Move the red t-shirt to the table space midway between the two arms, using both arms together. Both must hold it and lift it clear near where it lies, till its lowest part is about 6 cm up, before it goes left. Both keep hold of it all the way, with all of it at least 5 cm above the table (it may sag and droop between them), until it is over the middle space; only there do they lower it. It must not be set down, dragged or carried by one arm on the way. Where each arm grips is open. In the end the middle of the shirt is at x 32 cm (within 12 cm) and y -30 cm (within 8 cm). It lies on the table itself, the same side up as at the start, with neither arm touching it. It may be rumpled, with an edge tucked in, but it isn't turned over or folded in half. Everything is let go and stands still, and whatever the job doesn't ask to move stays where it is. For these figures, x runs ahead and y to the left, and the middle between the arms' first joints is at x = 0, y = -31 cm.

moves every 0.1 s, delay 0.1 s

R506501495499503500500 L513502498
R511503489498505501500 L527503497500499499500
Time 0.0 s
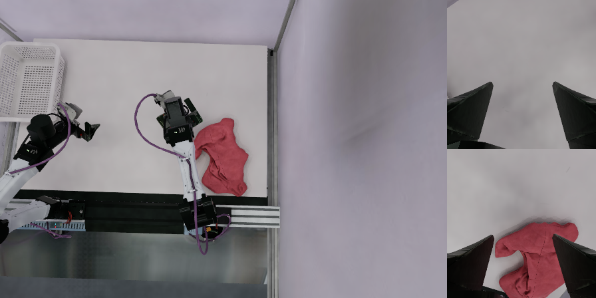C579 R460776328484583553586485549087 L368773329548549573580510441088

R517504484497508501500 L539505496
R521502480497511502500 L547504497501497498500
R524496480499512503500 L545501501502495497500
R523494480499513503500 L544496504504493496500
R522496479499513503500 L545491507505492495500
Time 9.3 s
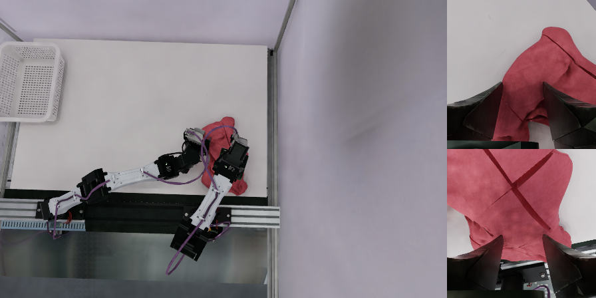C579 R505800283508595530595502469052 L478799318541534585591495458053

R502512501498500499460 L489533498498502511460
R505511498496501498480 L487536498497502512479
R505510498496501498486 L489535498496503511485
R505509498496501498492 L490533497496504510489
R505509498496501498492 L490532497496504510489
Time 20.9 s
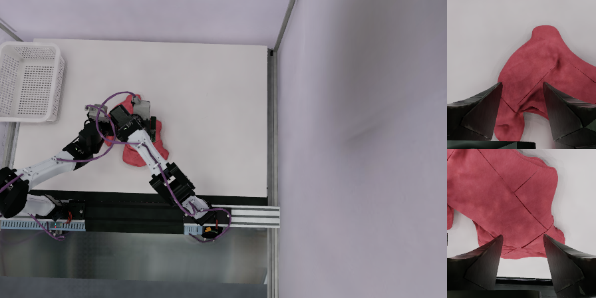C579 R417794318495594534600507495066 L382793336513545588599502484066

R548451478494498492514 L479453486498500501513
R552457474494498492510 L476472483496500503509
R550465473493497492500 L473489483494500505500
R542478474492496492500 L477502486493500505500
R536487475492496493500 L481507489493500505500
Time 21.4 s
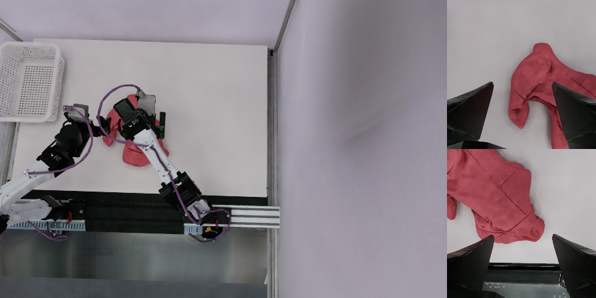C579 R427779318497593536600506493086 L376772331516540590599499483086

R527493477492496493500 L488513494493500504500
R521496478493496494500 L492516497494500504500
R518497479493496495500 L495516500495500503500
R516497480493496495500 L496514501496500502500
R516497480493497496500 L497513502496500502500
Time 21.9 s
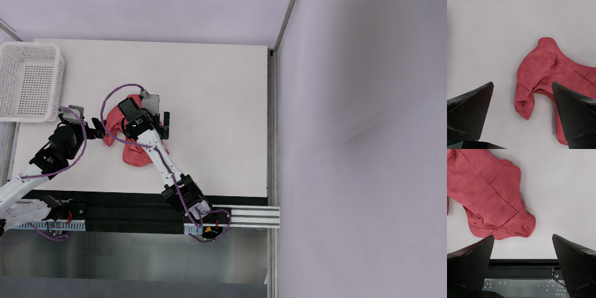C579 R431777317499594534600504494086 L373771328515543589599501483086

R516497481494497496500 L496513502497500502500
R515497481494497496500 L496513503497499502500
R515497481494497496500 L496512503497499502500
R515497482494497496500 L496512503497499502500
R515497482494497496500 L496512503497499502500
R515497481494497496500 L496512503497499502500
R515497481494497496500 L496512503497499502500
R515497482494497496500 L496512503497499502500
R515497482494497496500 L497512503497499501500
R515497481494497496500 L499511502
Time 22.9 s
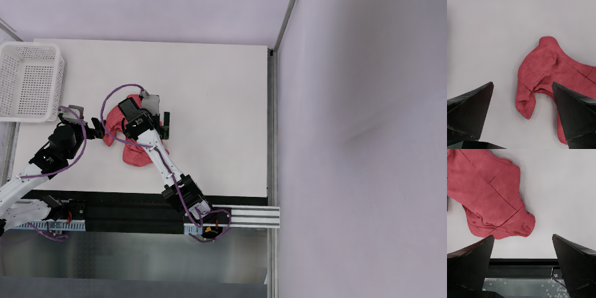C579 R431777316499594534600504494086 L372771328515544589599501483086

R515497482494497496500 L500510501
R515497481494497496500 L501509500
R515497482494498496500 L501509500
R515497482494498496500 L501508500
R515497482494498496500 L501508500
R515497481494498496500 L501508500
R515497481494498496500 L501508500
R514498483494498496500 L501508500
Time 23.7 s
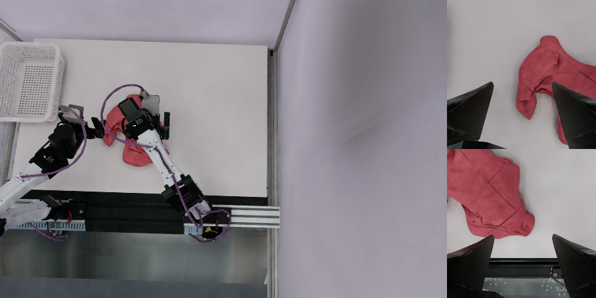C579 R432777316499594534600503495086 L372772329514544588599501483086

R513499484494498496500 L501508500
R512500485494498496500 L501506500
R512500486495498496500 L500504500
R512500486495498497500 L500502500
R511500486495498497500
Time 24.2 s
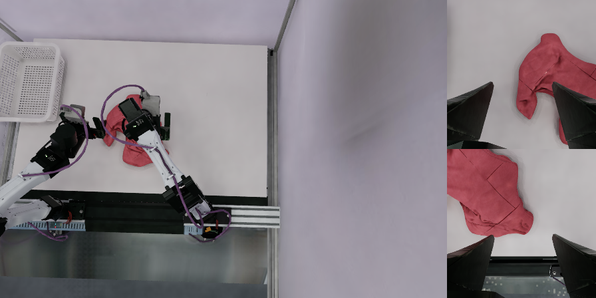C579 R432776315499594533600503495086 L372774329514546588599502483086

R511500486495498497500
R511500486495498497500
R511500486495498496500
R511500486495498496500
R510500488496498497500
R509501489496498497500
R509501490496498497500
R508501490496499497500
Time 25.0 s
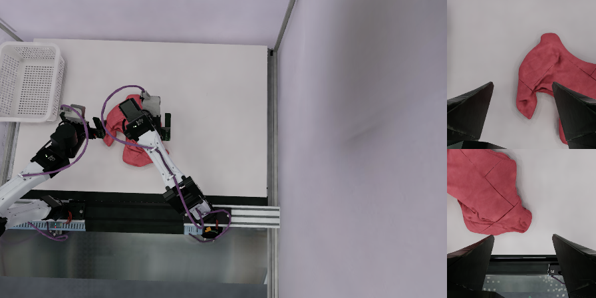C579 R433776314499595532600502496086 L372774329514546588599502483086

R508501490496499497500
R508501490496499498500
R508501490496499498500
R507501491497499498500
R507501491497499497500
R507501490497499497500
R507501491497499497500
R507501491497499497500
R507501491497499497500
R507501491497499497500
R507501491497499497500
R507501491497499498500
R506501493497499498500
R504502495
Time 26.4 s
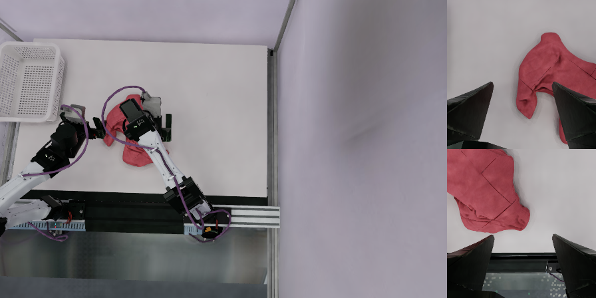C579 R434775313500595531600501496086 L372774329514546588599502483086

R503504496
R502504497
R502504498
R502504498
R502504498
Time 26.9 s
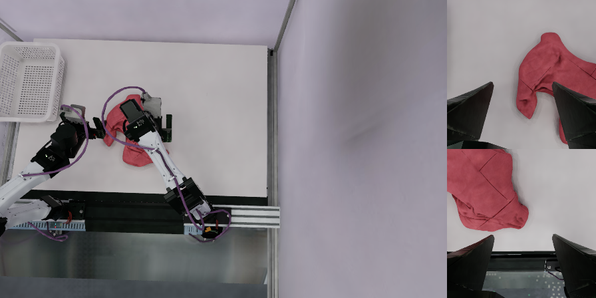C579 R435775312501595530600500496086 L372774329514546588599502483086

done
